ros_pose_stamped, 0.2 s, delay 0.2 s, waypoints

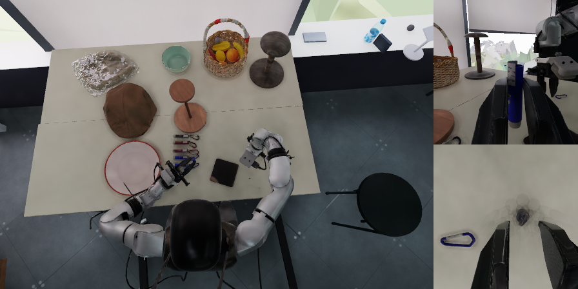R 316 -202 39, -7 5 -100, 61 79 0, 25. L 260 40 153, 60 -76 26, -78 -62 -1, 12. Camera 62 -43 989, 30 -1 -95, -1 -100 1
right_pose: {position: {x: 0.3162, y: -0.2021, z: 0.0386}, orientation: {x: -0.320, y: -0.946, z: -0.012, w: 0.044}}
right_gripper: {position: 0.0250}
left_pose: {position: {x: 0.2602, y: 0.0395, z: 0.1532}, orientation: {x: 0.547, y: -0.269, z: 0.716, w: 0.340}}
left_gripper: {position: 0.0122}

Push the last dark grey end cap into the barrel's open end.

right_pose: {position: {x: 0.3161, y: -0.2025, z: 0.0235}, orientation: {x: -0.318, y: -0.947, z: -0.007, w: 0.044}}
right_gripper: {position: 0.0205}
left_pose: {position: {x: 0.2603, y: 0.0394, z: 0.1527}, orientation: {x: 0.545, y: -0.271, z: 0.716, w: 0.343}}
left_gripper: {position: 0.0000}
